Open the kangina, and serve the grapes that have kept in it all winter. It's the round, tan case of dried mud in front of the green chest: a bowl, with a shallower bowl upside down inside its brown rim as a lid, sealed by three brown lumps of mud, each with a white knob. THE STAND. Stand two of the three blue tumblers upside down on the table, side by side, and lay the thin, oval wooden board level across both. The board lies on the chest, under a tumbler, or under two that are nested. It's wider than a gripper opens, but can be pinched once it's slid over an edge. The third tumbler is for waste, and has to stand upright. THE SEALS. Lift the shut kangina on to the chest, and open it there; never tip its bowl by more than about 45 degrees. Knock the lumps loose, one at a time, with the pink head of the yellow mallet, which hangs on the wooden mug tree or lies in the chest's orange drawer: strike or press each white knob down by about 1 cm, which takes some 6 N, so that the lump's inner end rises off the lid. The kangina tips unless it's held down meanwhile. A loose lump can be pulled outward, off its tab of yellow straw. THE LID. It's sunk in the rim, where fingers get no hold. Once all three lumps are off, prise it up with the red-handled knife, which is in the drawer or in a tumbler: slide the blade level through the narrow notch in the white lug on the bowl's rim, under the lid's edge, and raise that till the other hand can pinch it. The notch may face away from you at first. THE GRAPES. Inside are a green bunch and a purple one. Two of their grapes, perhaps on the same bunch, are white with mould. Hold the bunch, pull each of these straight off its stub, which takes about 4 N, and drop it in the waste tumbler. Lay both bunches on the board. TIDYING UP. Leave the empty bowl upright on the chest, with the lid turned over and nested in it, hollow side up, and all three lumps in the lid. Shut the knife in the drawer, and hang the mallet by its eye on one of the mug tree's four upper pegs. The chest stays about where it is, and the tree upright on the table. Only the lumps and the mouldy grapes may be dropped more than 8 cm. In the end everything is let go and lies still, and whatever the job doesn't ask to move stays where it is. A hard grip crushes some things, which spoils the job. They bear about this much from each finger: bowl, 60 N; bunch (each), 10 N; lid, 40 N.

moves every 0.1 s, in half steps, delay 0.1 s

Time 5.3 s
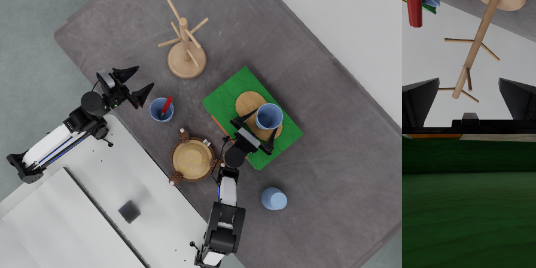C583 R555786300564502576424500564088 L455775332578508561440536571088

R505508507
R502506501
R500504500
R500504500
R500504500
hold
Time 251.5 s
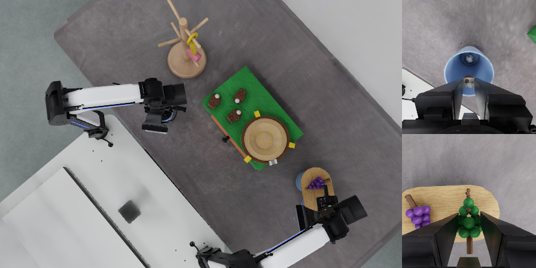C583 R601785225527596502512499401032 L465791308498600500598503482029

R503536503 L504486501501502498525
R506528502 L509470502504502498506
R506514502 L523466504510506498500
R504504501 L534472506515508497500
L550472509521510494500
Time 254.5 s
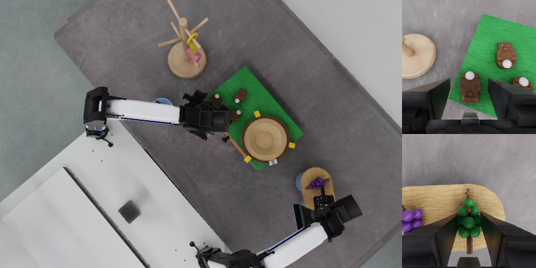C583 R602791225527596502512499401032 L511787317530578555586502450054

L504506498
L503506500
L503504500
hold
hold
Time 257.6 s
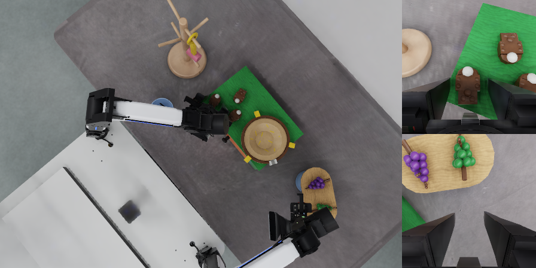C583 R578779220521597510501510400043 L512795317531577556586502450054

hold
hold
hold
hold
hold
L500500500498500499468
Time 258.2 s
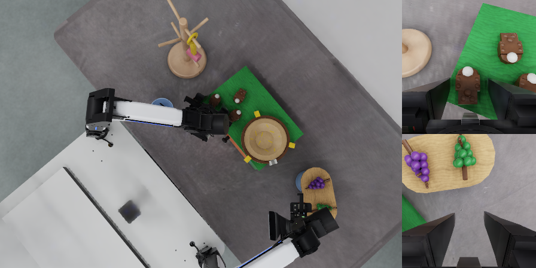C583 R578779221520597510501510401043 L512795317531577556586503450054

L500500500498500499468
L496500502500500500481
L496500502502500501490
L496500502502500501490
L496500502502500501490
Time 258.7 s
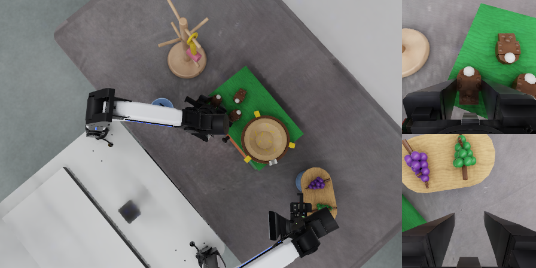C583 R578779221520597510501510401043 L512795316532577556586501449034

L494500500
L494500500
L497474500
L497450500
L508436497
L525428492499502489490
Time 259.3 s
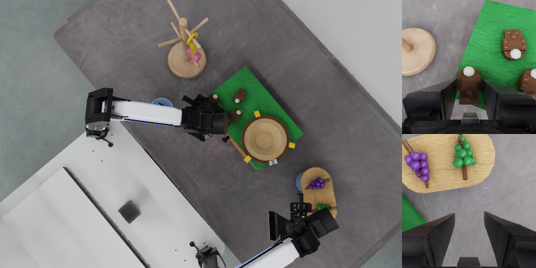C583 R578779221520597510501510401043 L510792316527579555586506449034

L536438483499506489490
L545448473501510490490
L558458460499516492490
L566460454499518492490
L562460459501516490490
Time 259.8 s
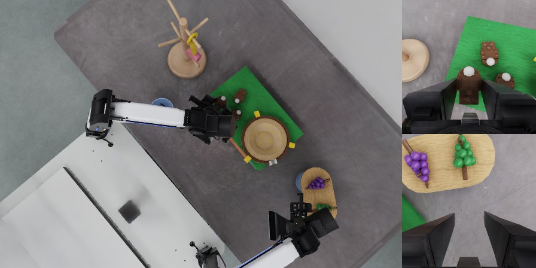C583 R578779221520597510501510401043 L517782311532579553582505442034

L565466455501518490490
L569470454499518492490
L574472448499520492490
L550478467499514492490
L550484467499514492490
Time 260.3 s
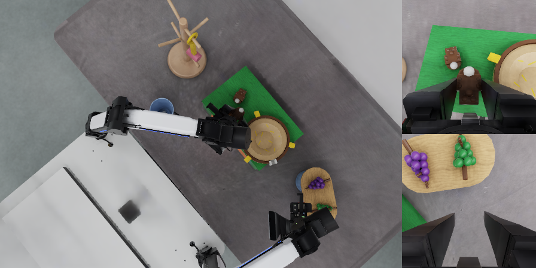C583 R578779221520597510501510401043 L531779301540579546571505430034

L563484457499516489490
L569488451499518489490
L562492453499518492490
L555492463499514492490
L547492467499512492490
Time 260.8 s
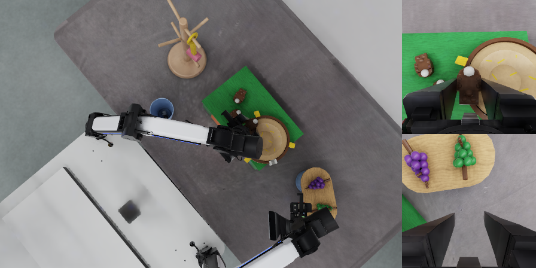C583 R578779221520597510501510401043 L541780293545579541563504422034

L539496473498510490490
L532498478498508490490
L531496482499504489490
L526488485499502489490
L522488490499500489490
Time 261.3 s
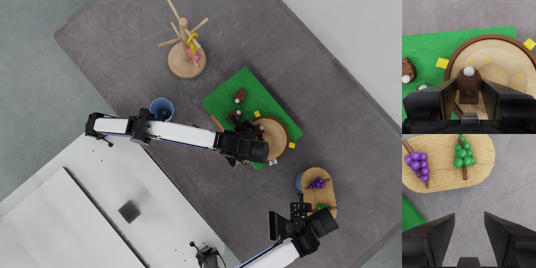C583 R578779221520597510501510401043 L547783289547580538557505418034

L519492493499500489490
L518498494499500489490
L518498494499500489490
L517494493498500487490
L514492496499500489490
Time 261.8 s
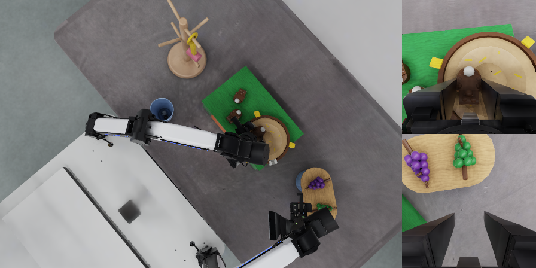C583 R578779221520597510501510401043 L548786288548579537557504418034

L513490498499500492490
L510488498498498493490
L510488498498498493490
L510488498498498493490
L513488498499498492490
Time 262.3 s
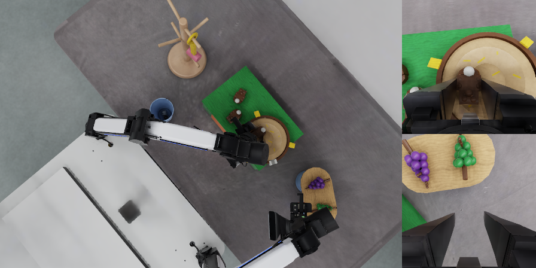C583 R578779221520597510501510401043 L548786288549579537556504417034

L510490498498498493490
L510490498500498494490
L507492498
L503496500
hold
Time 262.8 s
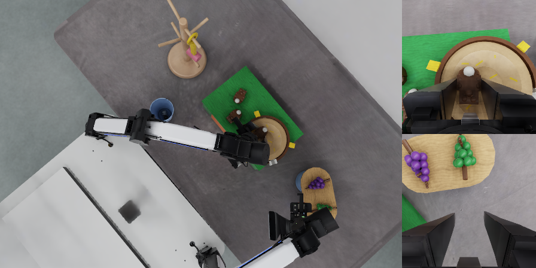C583 R578779221520597510501510401043 L549785288550578537557502418034

hold
L501500498501500498522
L500500500501500498522
L500500500500500500514
hold
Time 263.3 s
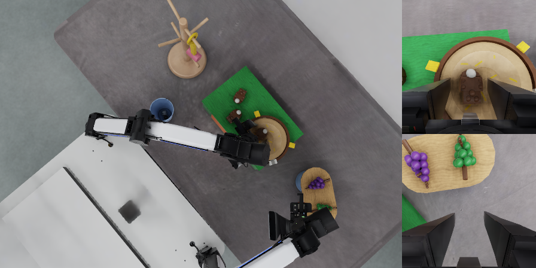C583 R578779221520597510501510401043 L549785287551577538557502418053

hold
hold
hold
L499480502
L497460500
L490460502
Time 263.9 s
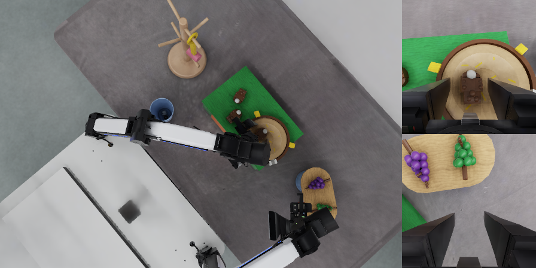C583 R578779221520597510501510401043 L549780288552577537557501418054

L482474503
L467480508
L454472513498498499500
L445464518
L439468522498496496500
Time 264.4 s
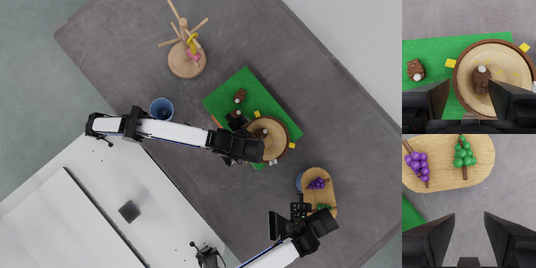C583 R578779221520597510501510401043 L540775290549578538558503419054

L463480513
L470490514
L463500521500496497500
L461504527500494497500
L468508531500494497500
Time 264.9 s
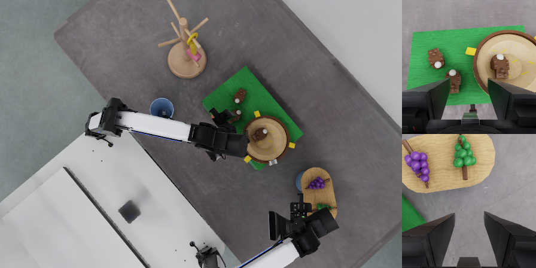C583 R578779221520597510501510401043 L529773294549578539560502420054

L482522527500494497500
L493528523
L506532521
L511528515500498497500
L512522510
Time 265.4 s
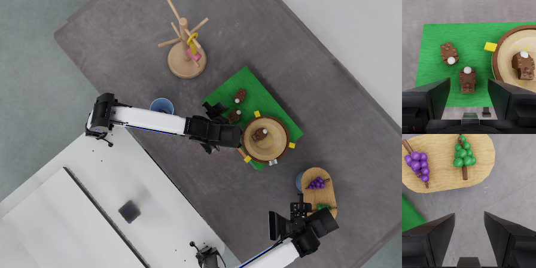C583 R578779221520597510501510401043 L527781301547578541563502423054

L510522506
L506518505
L506514502
L506514502500500497500
L506516505
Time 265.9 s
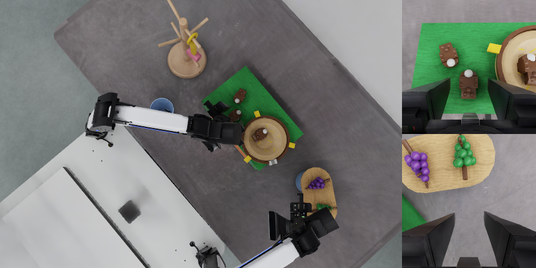C583 R578779221520597510501510401043 L528784302548578541564502423054

L506516505
L507514504
L506514502
L504508501
L501504498
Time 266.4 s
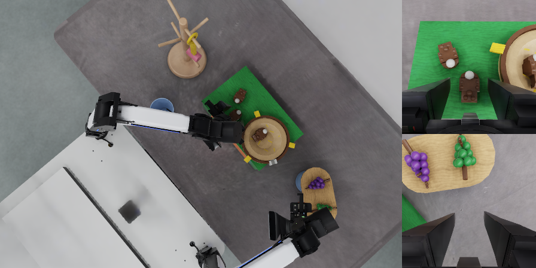C583 R578779221520597510501510401043 L529787304548577541564501423054

hold
hold
hold
hold
L501512498
L503522500500498500500
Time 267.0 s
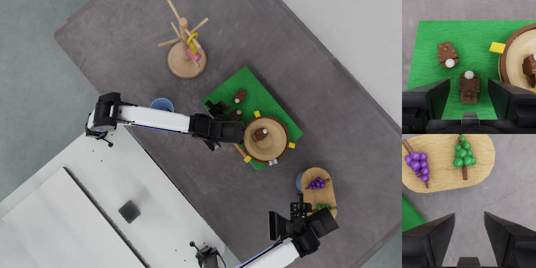C583 R578779221520597510501510401043 L529788303548577541564501423054

L502524501
L502520501
L502516501
L502516501
L502516501
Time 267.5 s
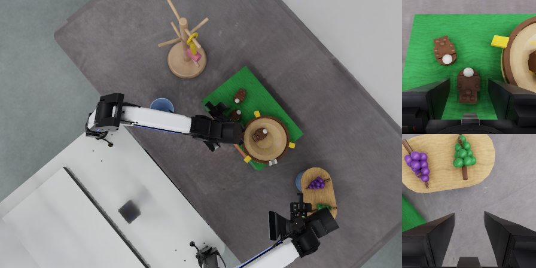C583 R578779221520597510501510401043 L529792303548577541564501423054

L500516503
L500512503
L502506501
hold
hold
